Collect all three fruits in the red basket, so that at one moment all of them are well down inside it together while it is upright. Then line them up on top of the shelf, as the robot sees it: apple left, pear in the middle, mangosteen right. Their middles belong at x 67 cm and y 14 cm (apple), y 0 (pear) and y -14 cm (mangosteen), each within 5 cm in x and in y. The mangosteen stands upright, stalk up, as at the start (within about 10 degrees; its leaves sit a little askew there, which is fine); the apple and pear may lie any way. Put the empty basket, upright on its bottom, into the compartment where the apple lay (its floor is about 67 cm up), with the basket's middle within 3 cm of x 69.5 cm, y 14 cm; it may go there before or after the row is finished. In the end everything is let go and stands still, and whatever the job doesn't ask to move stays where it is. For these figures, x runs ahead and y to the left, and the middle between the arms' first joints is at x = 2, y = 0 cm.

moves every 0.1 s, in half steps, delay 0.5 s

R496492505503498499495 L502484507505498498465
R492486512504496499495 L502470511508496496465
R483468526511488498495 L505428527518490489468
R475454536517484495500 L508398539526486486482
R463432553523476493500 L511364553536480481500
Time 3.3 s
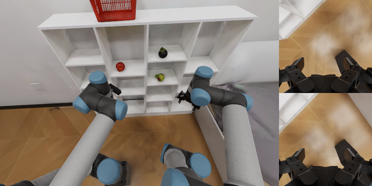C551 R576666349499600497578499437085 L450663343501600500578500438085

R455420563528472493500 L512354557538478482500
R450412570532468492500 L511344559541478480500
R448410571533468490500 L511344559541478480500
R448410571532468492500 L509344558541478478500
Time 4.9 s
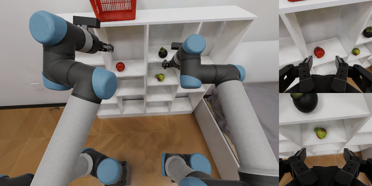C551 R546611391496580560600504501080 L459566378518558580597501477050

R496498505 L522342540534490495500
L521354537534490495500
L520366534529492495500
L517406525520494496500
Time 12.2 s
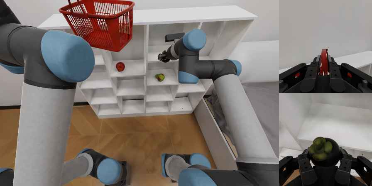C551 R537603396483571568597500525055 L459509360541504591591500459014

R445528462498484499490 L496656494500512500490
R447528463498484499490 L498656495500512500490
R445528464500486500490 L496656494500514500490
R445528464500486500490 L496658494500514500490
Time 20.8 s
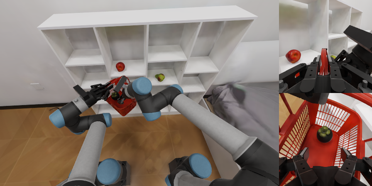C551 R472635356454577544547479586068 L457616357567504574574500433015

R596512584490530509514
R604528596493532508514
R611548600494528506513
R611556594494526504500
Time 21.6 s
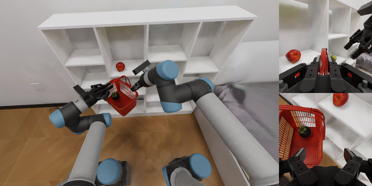C551 R499626368459576550574496567082 L457616357567504574574500433015

R618574581497516501500
R618574581498516499500
R608568574498514499500
R597562568498512499500
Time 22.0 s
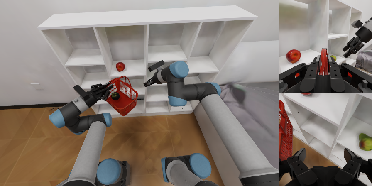C551 R520639384464577553582498557082 L457616357567504574574500433015

R568544547497508501500
R546530531498506499500
R519512513
R509504505
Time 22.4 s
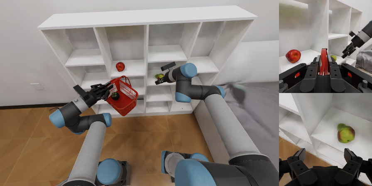C551 R541652399470578555587499549082 L457616357567504574574500433015

hold
hold
R497510508501502503500
R493522514503502503500
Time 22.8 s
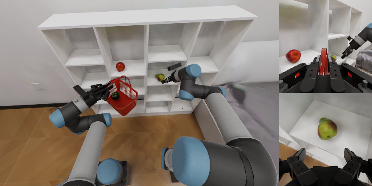C551 R551658406472578556589500545082 L457616357567504574574500433015

R484544535504504506500
R475558546506504506500
R471554558502504505500
R471540558
R475522555
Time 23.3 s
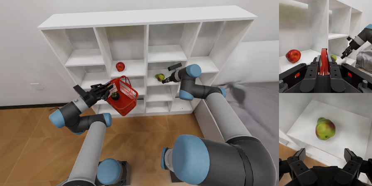C551 R551660407472577557590500544082 L457616357567504574574500433015

R476516551498498499500
R479508541
R482506534497498497500
R490502518
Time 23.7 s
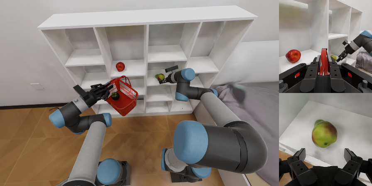C551 R546668417471575559590502543082 L457616357567504574574500433015

R495500509
R497498501500500500460
R497496501502500501460
R498496499502500501460
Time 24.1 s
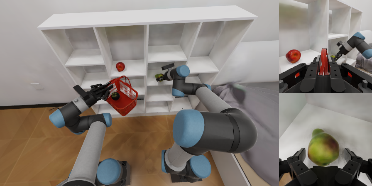C551 R543671425471576558590502543082 L457616357567504574574500433015

R498496499500500500460
R498498499500500500460
R500498500500500500460
R500498500500500500460
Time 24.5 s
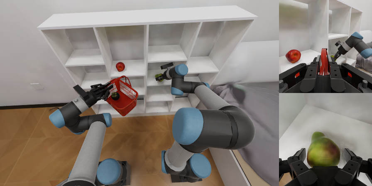C551 R542671426471577557590501543065 L457616357567504574574500433015

R500498500500500500460
R500498500
hold
hold
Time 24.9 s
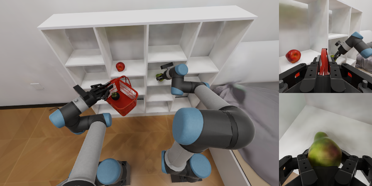C551 R542671426471577557590502543051 L457616357567504574574500433015

hold
R505496485
R512492472503502503490
R523490451504502506490
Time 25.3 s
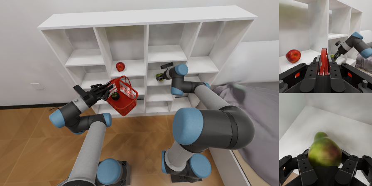C551 R542671426471577557590501543051 L457616357567504574574500433015

R529488440504500506490
R535484423503494503490
R536482415504492499490
R525464397501484496490
R512446381501476492490
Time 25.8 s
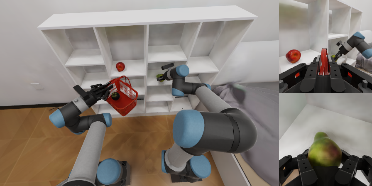C551 R545670420470575559590503543051 L457616357567504574574500433015

R472420380500468489490
R441410389500466487490
R406404410500466487490
R392404422500466487490
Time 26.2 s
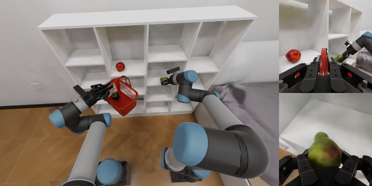C551 R550665403466575557587502549051 L457616357567504574574500433015

R379406433501466490490
R379406433501468490490
R377414428501466490490
R375420422501466490490
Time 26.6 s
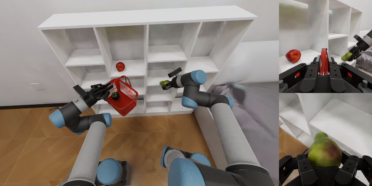C551 R542651386461577550576497564051 L457616357567504574574500433015

R373436415501462490490
R371448413502460488490
R380466412502460488490
R389476417501462490490
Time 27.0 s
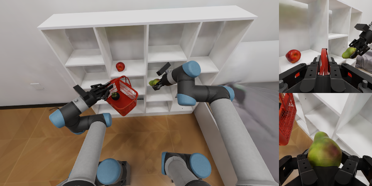C551 R519635373457580542561492579051 L457616357567504574574500433015

R422488439502472494490
R447494458501480496490
R479498482501492498490
R490498492
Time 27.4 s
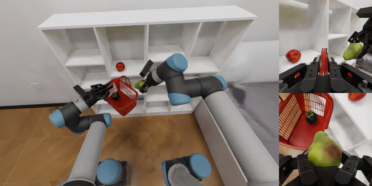C551 R496625358453583531539488591051 L457616357567504574574500433015

hold
hold
R490508505
R479520512
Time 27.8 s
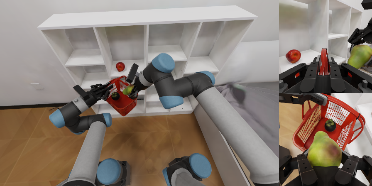C551 R485624349452584525525486596051 L457616357567504574574500433015

R458544523499502504490
R445562530497504508490
R438580531495504507490
R441586528496504505490
R448594522
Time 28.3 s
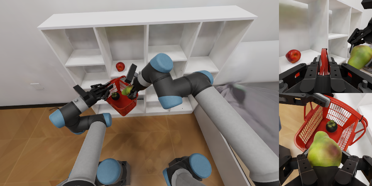C551 R483626350452584525526486596051 L457616357567504574574500433015

R454598518
R462598512
R466596512497498497490
R476576509498498495490
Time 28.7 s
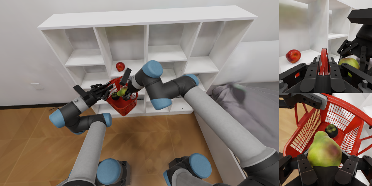C551 R473637355449582525528489595051 L457616357567504574574500433015

R480560508498498493490
R485546507
R487544508499498496490
R489536507499498496490
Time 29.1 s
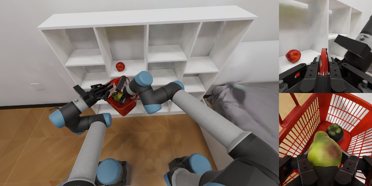C551 R466654358449582525529489595051 L457616357567504574574500433015

R492528506
R495516502
R497506501
R500504500499500497520
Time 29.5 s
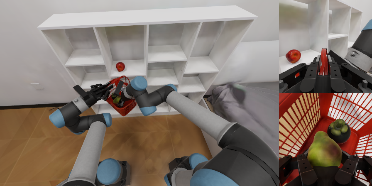C551 R462663360451584524527489596051 L457616357567504574574500433015

R500506500499500497520
R500504500498500499520
R501502498500500500514
hold
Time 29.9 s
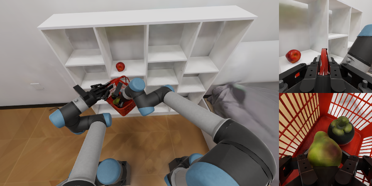C551 R461667361453585523526488596051 L457616357567504574574500433015

hold
hold
hold
R504488495501500503500
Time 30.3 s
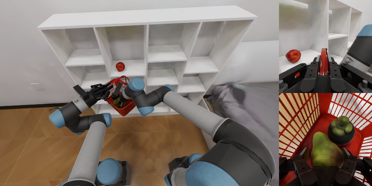C551 R461667361453585523526489596070 L457616357567504574574500433015

R509474493500500506500
R519452488501500509500
R524438485501502509500
R531422483501502509500
R534416482501502509500
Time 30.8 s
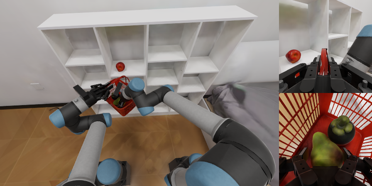C551 R461667361453585523526489596070 L457616357567504574574500433015

R545404480
R552396478502500501500
R567382477501498496500
R574374477499498496500
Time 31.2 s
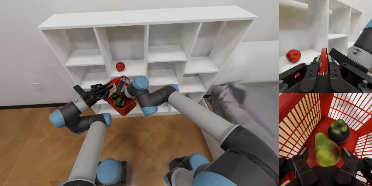C551 R466655358448582524528490596070 L457616357567504574574500433015

R584390497499508497500
R586412521497518497500
R593448566496534501500
R598468596493546502500
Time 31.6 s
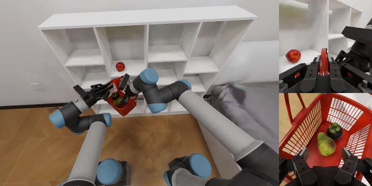C551 R474639354448582524528490596070 L457616357567504574574500433015

R574482623492558506515
R544482634489562507515
R485484635488562509514
R448486630488562509500
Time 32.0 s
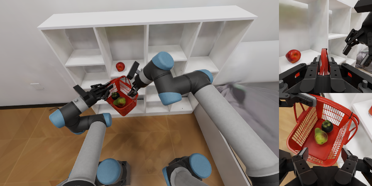C551 R492622360453584528540492591070 L457616357567504574574500433015

R403498614491560507500
R388508603493558508500
R383520580494550506500
R390524566494544504500
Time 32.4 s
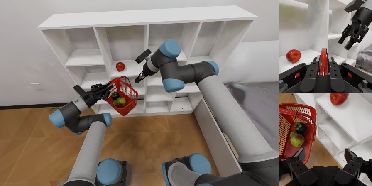C551 R499619380461584538568499573085 L457616357567504574574500433015

R422522543495530502500
R446516528497520503500
R477508511499508502500
R488502504
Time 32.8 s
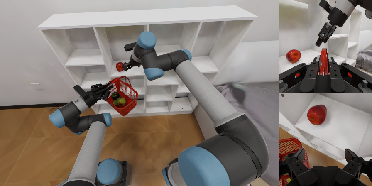C551 R480620399473584546590506543085 L457616357567504574574500433015

hold
hold
hold
hold
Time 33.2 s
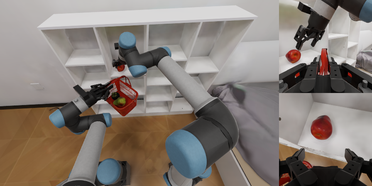C551 R469623405478585548595508529085 L457616357567504574574500433015

R492508516
R485516531500502500500
R474530557498504499500
R467540571
R470544568500504500500
R477542553
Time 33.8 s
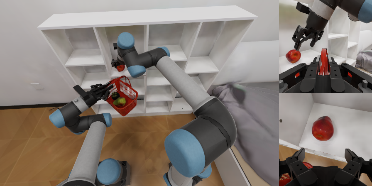C551 R468624407478585548595508529085 L457616357567504574574500433015

R487536538
R488532534
R495518520
R500508511
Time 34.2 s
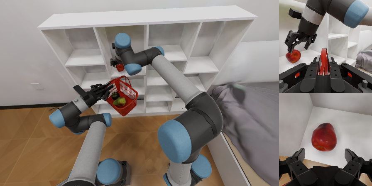C551 R463630417479585548596508527085 L457616357567504574574500433015

R503500503499500502460
R503498503499500502460
R501498503500500500460
R503498503500500500460
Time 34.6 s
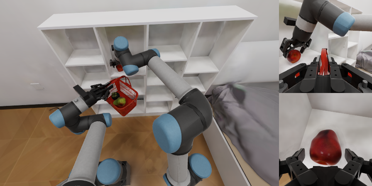C551 R460636422480585548596508526085 L457616357567504574574500433015

R503498503500500500460
R502498501500500500460
R502498501500500500460
hold
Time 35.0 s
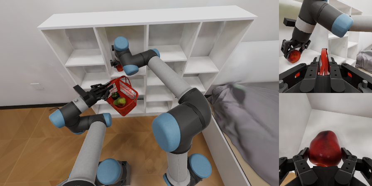C551 R460636422479585548596509526064 L457616357567504574574500433015

hold
hold
hold
R509486493
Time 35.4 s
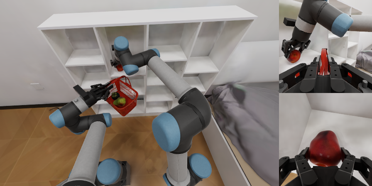C551 R461635423479585548596508526063 L457616357567504574574500433015

R514474484
R532452462501498498490
R545442444499496497490
R568430414499490496490
R581430395498486495490
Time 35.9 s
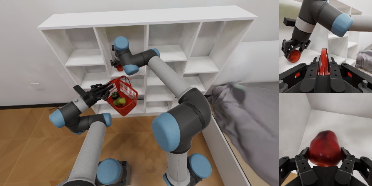C551 R461635422479585548596509526063 L457616357567504574574500433015

R598438382499482491490
R607450383497480490490
R608474379496474488490
R605490374496472488490
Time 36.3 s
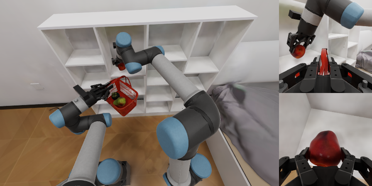C551 R468625413479586547595507529063 L457616357567504574574500433015

R584514362494468487490
R568526354494466487490
R517534349493464485490
R479532349493466485490
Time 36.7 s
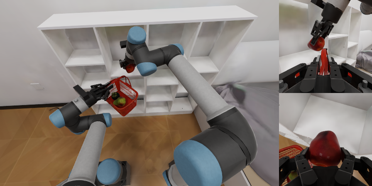C551 R487616392478588543591502541063 L457616357567504574574500433015

R435526369494470487490
R422520390495476490490
R432512428496484492490
R451508451498490495490
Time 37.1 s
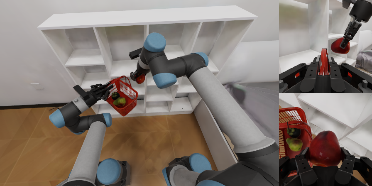C551 R499619366478591535580497560063 L457616357567504574574500433015

R479504482
R490504492
hold
hold
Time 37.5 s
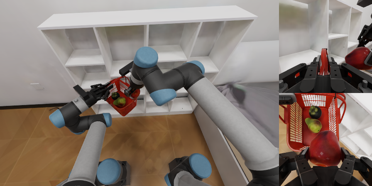C551 R486623345479594528569494572063 L457616357567504574574500433015

hold
R490510509499498497490
R483520517
R467542535494494494490
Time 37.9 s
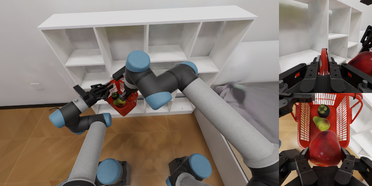C551 R484623342480594527568493573063 L457616357567504574574500433015

R457558544492492493490
R460570541492492493490
R471570528495494496490
R489574513
R499582504
R507576498
